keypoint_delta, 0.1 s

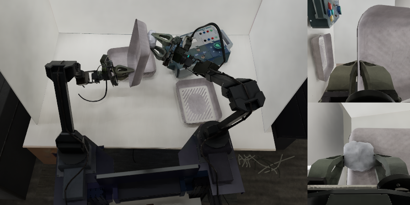R -6 832 777, -85 -21 49, -25 97 -2, 55. L -103 1029 770, 99 -7 12, -7 -100 0, 2. Camera 1233, 0 86 50, 100 0 0

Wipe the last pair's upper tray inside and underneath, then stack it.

R483539495493526499506477498 L499499500500505501499496501
